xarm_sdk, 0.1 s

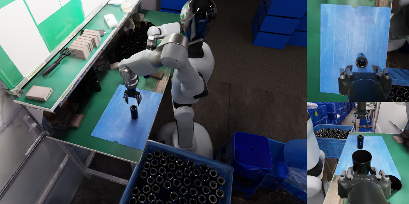R 254 -180 153, 23 79 -57, 96 -28 1, 52. L 348 125 145, 0 0 -100, -96 27 0, 67. Camera 257 899 1093, -3 -64 -77, -100 5 0
right.set_servo_cartesian([254.3, -180.0, 153.3, 178.6, -55.1, 75.1])
right.set_gripper_position(431)
left.set_servo_cartesian([348.5, 125.0, 145.3, -179.8, -0.1, -105.5])
left.set_gripper_position(561)

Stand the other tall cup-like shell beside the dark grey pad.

right.set_servo_cartesian([239.9, -195.8, 106.5, 179.7, -55.2, 73.4])
right.set_gripper_position(251)
left.set_servo_cartesian([348.3, 125.1, 145.0, -179.9, -0.1, -105.5])
left.set_gripper_position(564)
